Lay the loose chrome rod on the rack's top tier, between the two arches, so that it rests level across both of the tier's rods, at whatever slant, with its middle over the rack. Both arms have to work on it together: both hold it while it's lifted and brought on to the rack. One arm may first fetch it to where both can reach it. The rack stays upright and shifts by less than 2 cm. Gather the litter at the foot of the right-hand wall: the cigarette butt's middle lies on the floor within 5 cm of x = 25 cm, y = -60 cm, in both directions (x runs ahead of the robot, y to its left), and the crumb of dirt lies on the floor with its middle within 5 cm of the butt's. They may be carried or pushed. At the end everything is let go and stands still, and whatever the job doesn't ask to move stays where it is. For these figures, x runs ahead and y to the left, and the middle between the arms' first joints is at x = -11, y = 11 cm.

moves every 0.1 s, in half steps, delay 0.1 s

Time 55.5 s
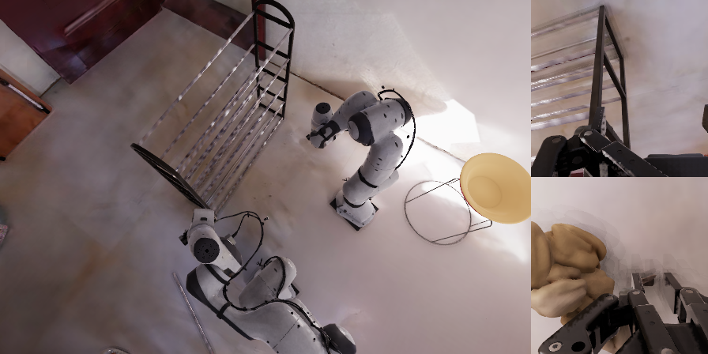C571 R572864434506600504415507448025e597706372 L430767293468588535424498435088e538724188

R500510503
R502510504
R502508504
R500504503501500499475
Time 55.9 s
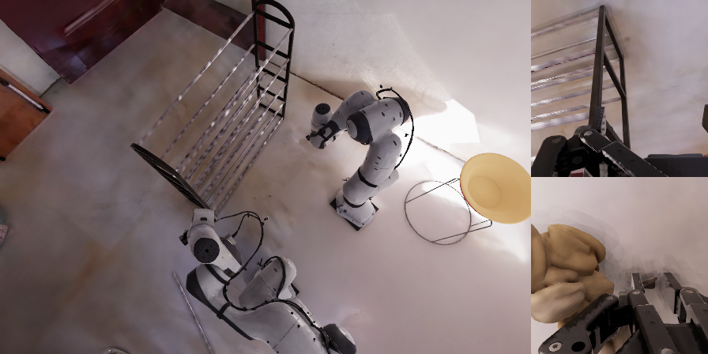C571 R572865434506600504415507448025e596707374 L430767293468588535424498435088e538724188

R500502503501500499475
R499502501500500500478
R501502501500502500486
R501502501499500499486
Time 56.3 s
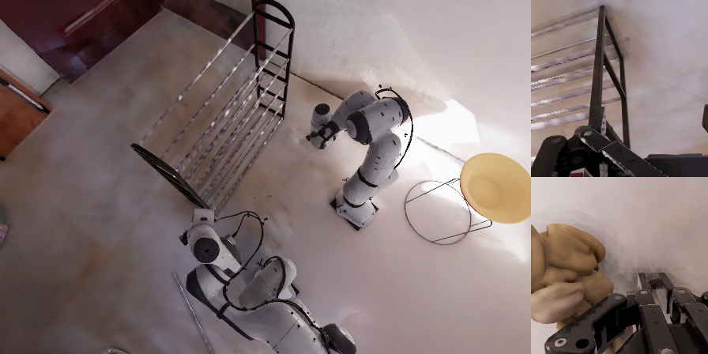C571 R572865434507600504414508449014e596707374 L430767293468588535424498435088e538724188

R499502501499500499486
hold
hold
hold
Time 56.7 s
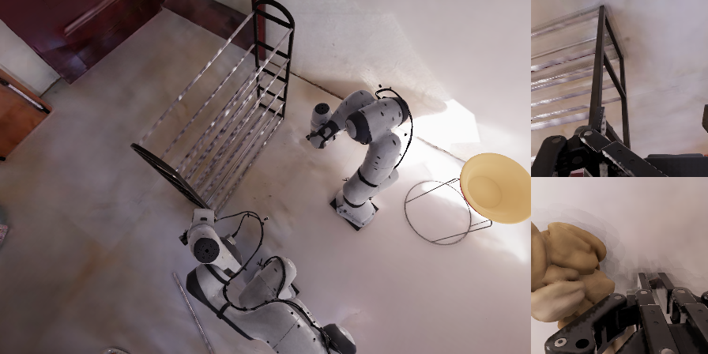C571 R572865434507600504415508449014e597706372 L430767293468588535424498435088e538724188

R499476499
R497448497
R498406496
R501386493500504500490
R523402505499516501490
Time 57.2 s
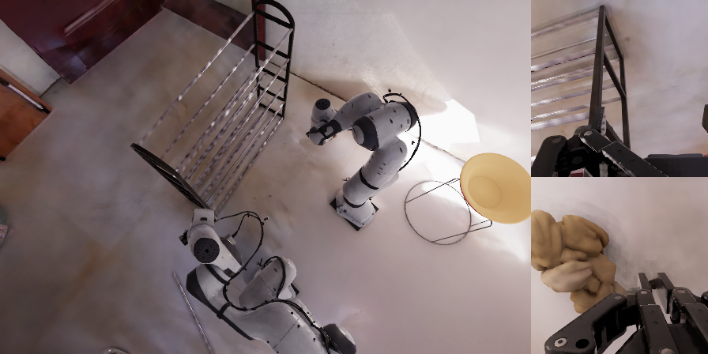C571 R571850434507600505414508450014e602702363 L430767293468588535424498435088e538724188

R541424517499526501490
R559464531500532503490
R556486534500534503490
R557502533500534503490
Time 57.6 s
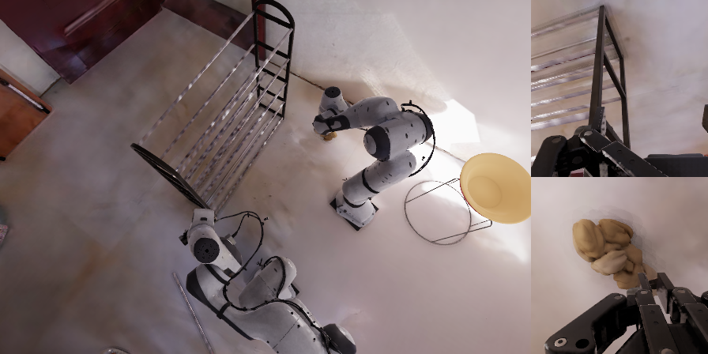C571 R582840440506600503405506471014e607699355 L430767293468588535424498435088e538724188

R557502535500534503490
R557500535500534503490
R556500534500534503490
R555500535499536501490
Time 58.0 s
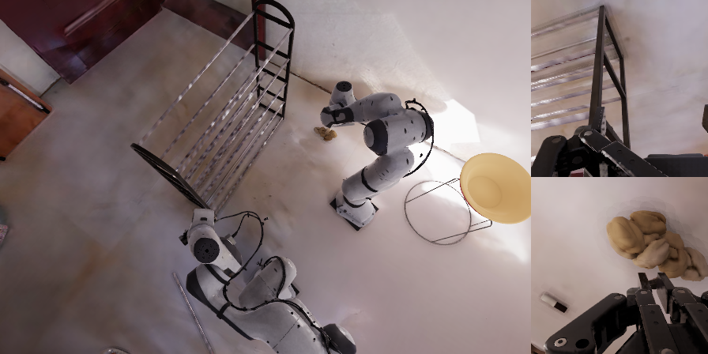C571 R595841448504600502400504500014e609700360 L430767293468588535424498435088e538724188

R556500534499536501490
R556500534500534503490
R556500534500534503490
R556500534500534503490
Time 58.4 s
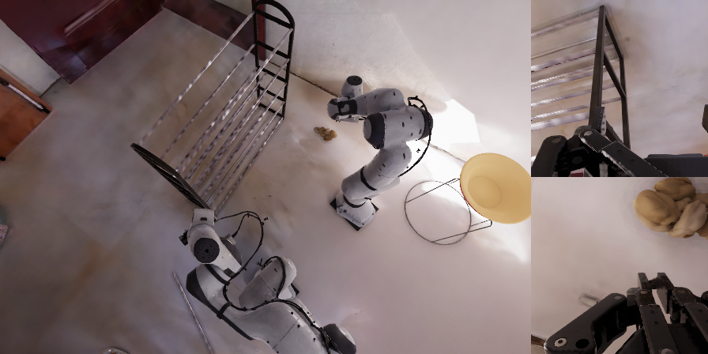C571 R606842454503600501403502523014e609701364 L430767293468588535424498435088e538724188

R555500535499534504490
R553510531499532504490
R550522531499530501490
R535542525499522501490
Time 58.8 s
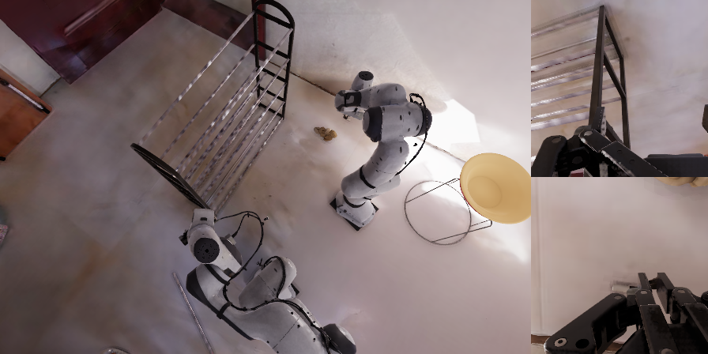C571 R617845461501600500411501546014e610704372 L430767293468588535424498435088e538724188

R522554518501514501490
R510534507501506501490
R503528503
R499524501499502501490
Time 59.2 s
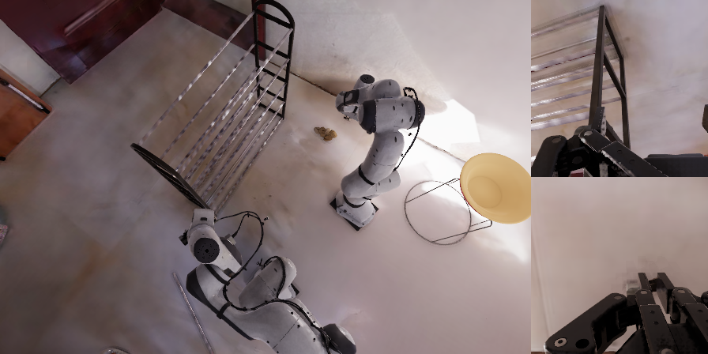C571 R620853463501600500414501552014e609709380 L430767293468588535424498435088e538724188

R501536501
R502526504
R499514504
R499510501
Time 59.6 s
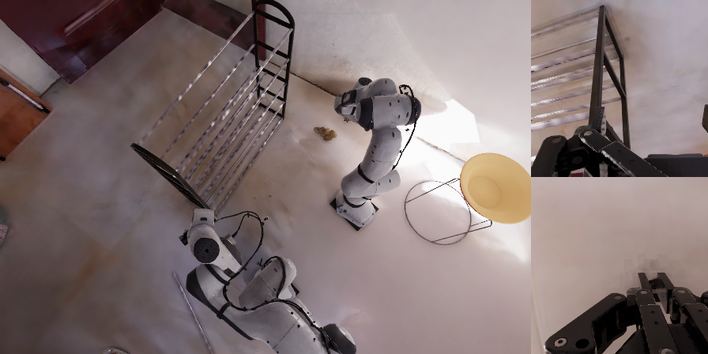C571 R620860463501600499415501553014e608711385 L430767293468588535424498435088e538724188

R500516500
R499514501
R499508501
R500504503
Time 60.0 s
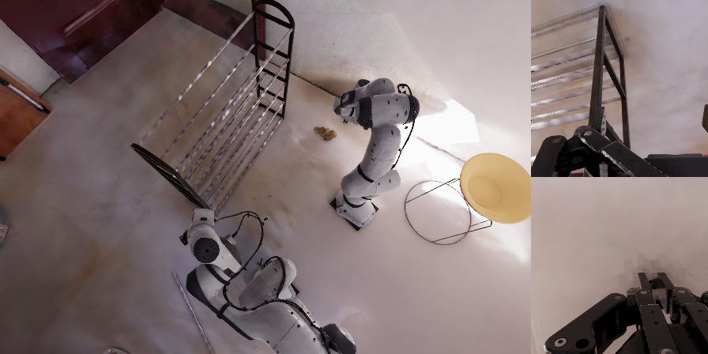C571 R620863463501600499415501553014e608713387 L430767293468588535424498435088e538724188

R500506503
R499508501
R499504501
R500500500
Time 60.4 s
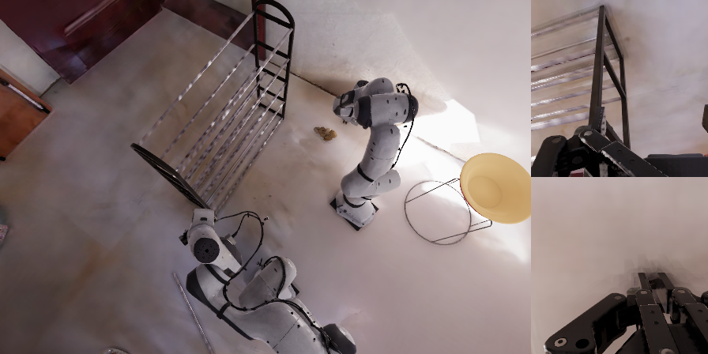C571 R620865463501600499415501553014e608714388 L430767293468588535424498435088e538724188

R499496501
hold
R499496501
R500496500
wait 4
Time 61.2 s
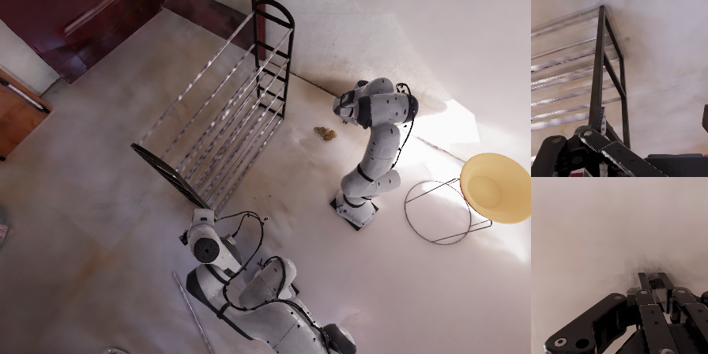C571 R620865464500600499415501552014e608714388 L430767293468588535424498435088e538724188

hold
R500498500500500500526
R500498500500500500526
R500496500500500500525
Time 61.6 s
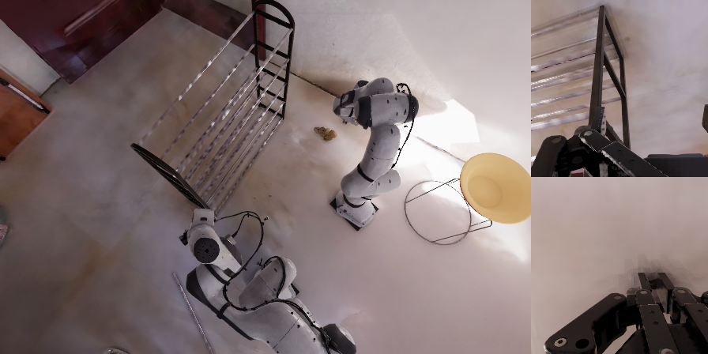C571 R620865464500600499415501552024e608713388 L430767293468588535424498435088e538724188

R500496500500500500516
R500468500500500500512
R501442499500500500505
R501406499500500500511
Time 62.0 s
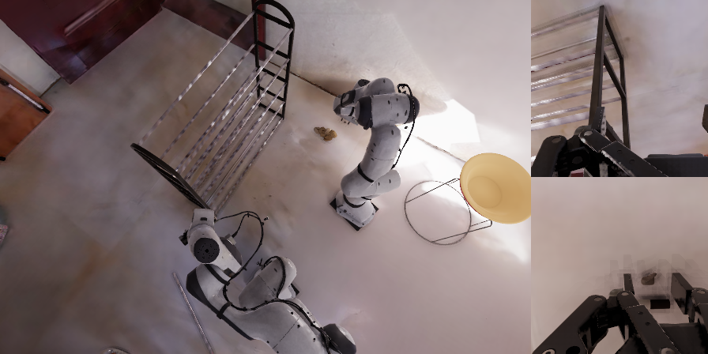C571 R620856464500600500415500552046e609710381 L430767293468588535424498435088e538724188

R501394496500500500508
R501408499500500497511
R503426497500502497505
R501468499
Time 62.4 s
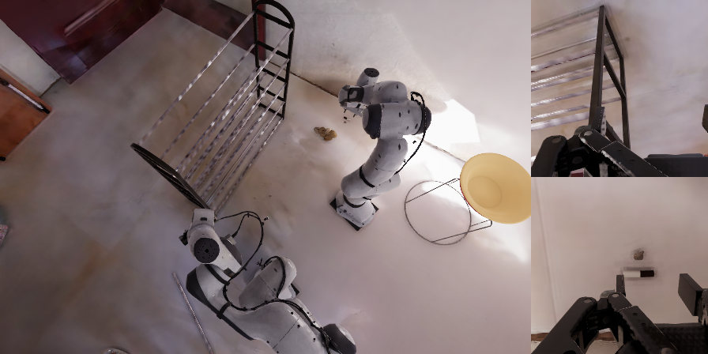C571 R620839464500600500415500553058e611704371 L430767293468588535424498435088e538724188

R500492500
R501506501
R503504503
hold
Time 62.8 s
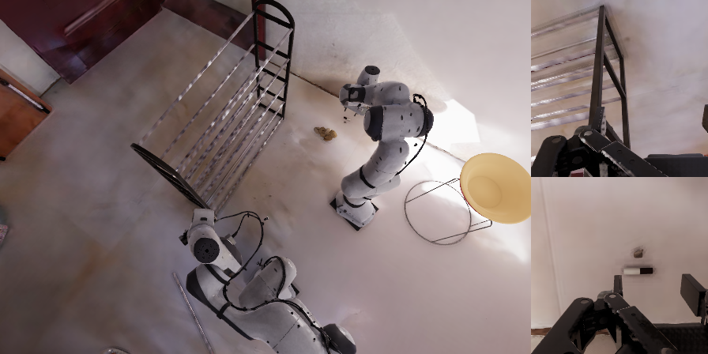C571 R620839463500600500415500553058e611703369 L430767293468588535424498435088e538724188

hold
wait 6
L497502497e502498504
L486510489497500500500e503492514
L468520475493500502500e506482528
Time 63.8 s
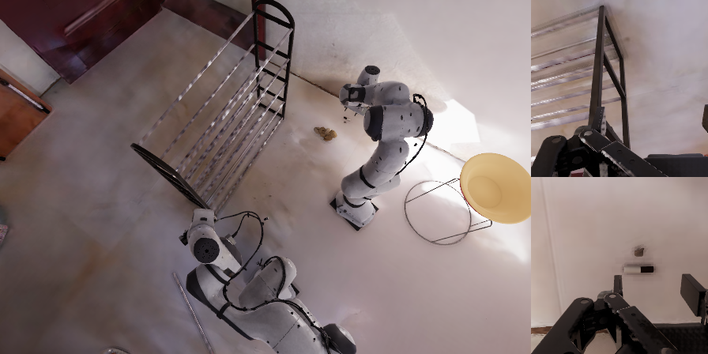C571 R620839464500600500415500553058e611703369 L429768292468588534424498435088e538723190

L450532463487500502500e508470546
L438540449486500500500e506462558
L430548434483502500500e502458568
L429554418482502499500e498456575
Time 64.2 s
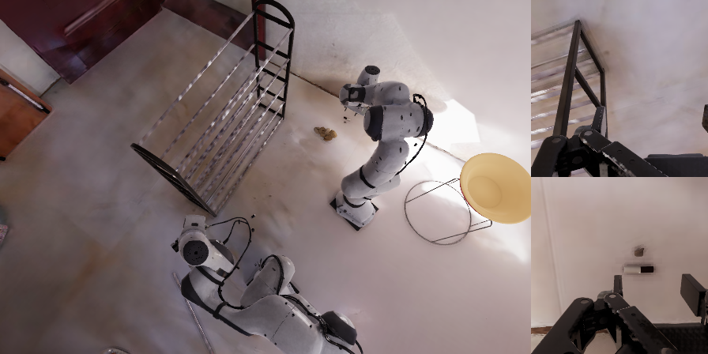C571 R620839464500600500415500553058e611703369 L416778279468592524424490436088e539716202

L430562403482502496500e489454581
L431570387480502495500e477452585
L436574373481504493500e465454583
L448580360481504491500e454456580
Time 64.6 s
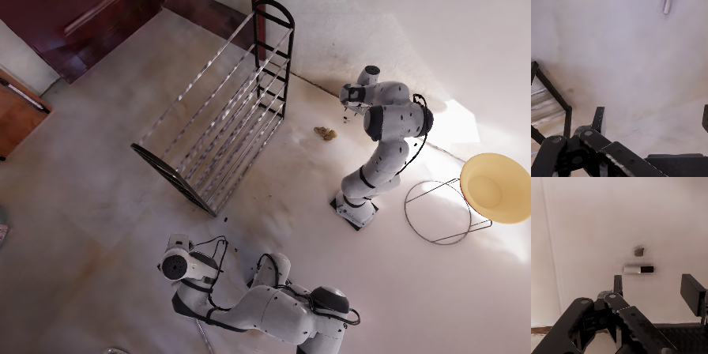C571 R620839464500600500415500553058e611703369 L404791258471595512423484439088e535708215

L462582351484504488500e442460572
L478586344486504486500e432464563
L495586343488504486500e428470550
L513586344491504486500e423476537
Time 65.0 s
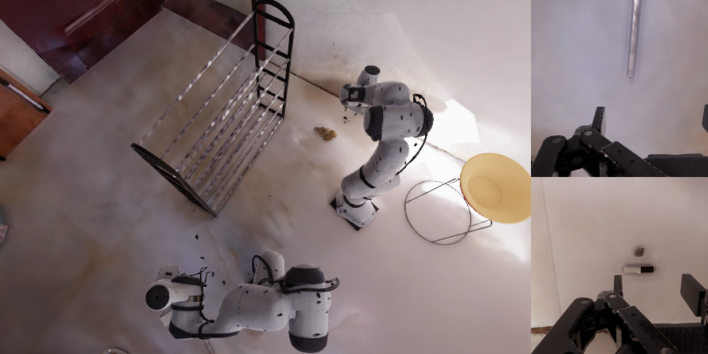C571 R620839464500600500415500553058e611703369 L400811221483598501419486443088e520701228

L527584352494504486500e424482525
L540580362495504485500e424486513
L551576374497504486500e426490502
L555568390498504487500e435496493
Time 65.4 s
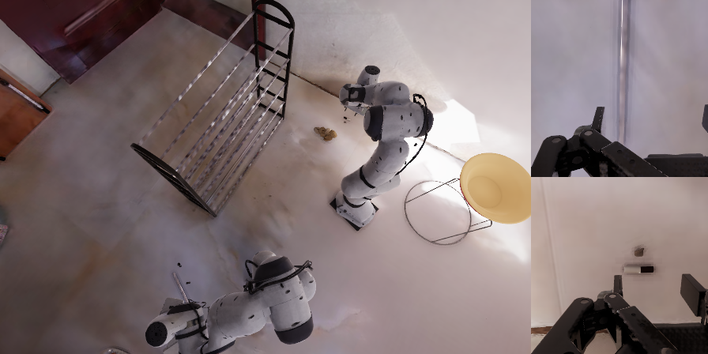C571 R620839464500600500415500553058e611703369 L410828193493600499417494445088e506698231

L559562407501504490500e446498487
L555554425503504491500e454500484
L547542442501504493500e464502485
L534528461e476502488
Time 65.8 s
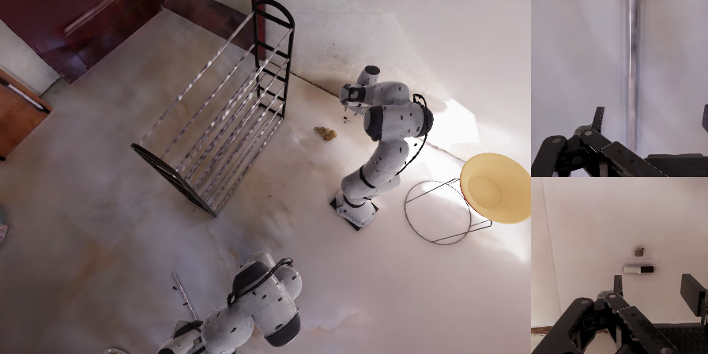C571 R620839464500600500415500553058e611703369 L421838179499600500415499447088e498698229

L519516477500502497500e486502492
L507506493e493500496
hold
hold
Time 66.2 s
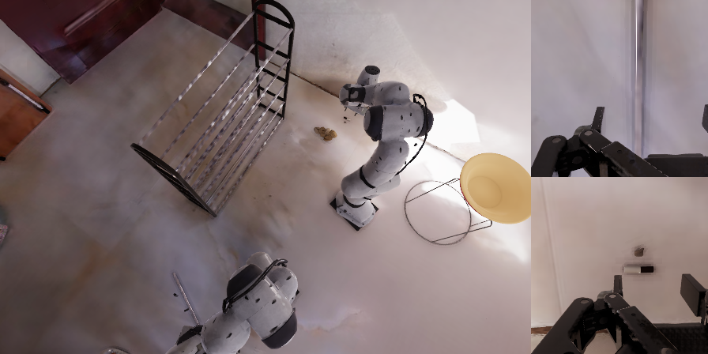C571 R620839464500600500415500553058e611703369 L423840177500600500415500448088e495698228

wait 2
L500514500501498499490
L500528500501498499490
L500548500500500500477
L499554501500500503485
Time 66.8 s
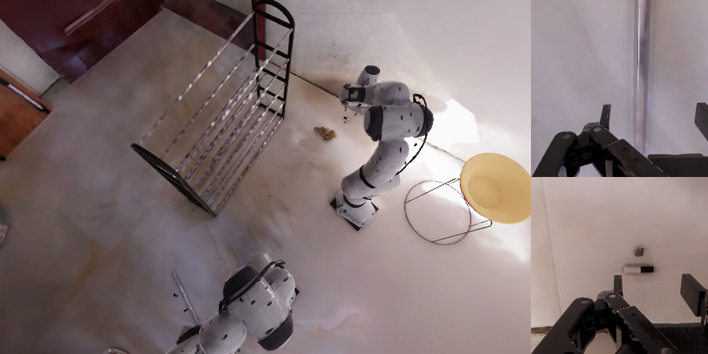C571 R620839464500600500415500553058e611703369 L423846177501600500415501447071e489699225

L501558501500498503471
L501556501500500500481
L500536500500500500484
L497528500500500500483
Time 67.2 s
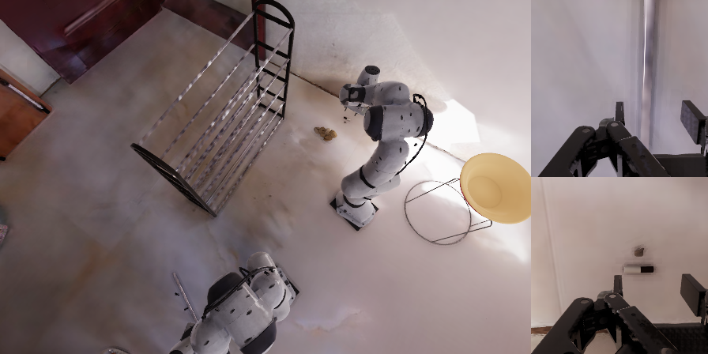C571 R620839464500600500415500553058e611703369 L424856177501600500415501447046e480701222

L499524499500500503492
L500532500500500500493
L500526500
L499516499
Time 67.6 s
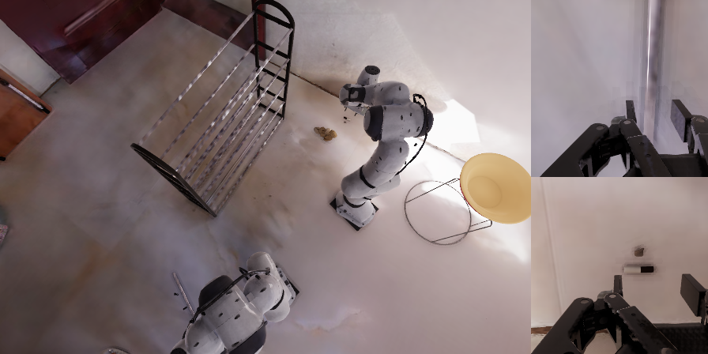C571 R620839464500600500415500553058e611703369 L424861178501600500415501447038e475703220

L499512499
L500516500
L499518499
L499510499
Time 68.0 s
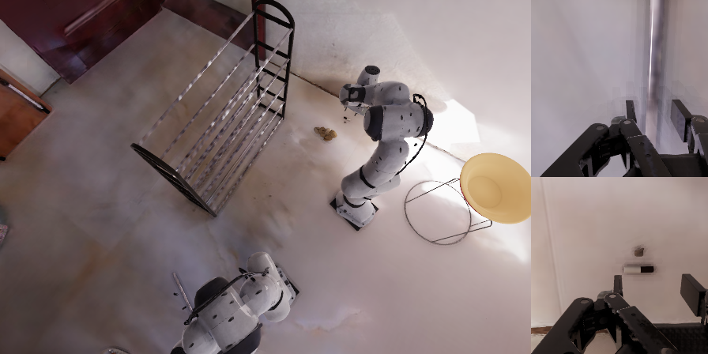C571 R620839464500600500415500553058e611703369 L424864178501600500415501447038e472704219

L500508497
L499506499
L499508499
L499508499
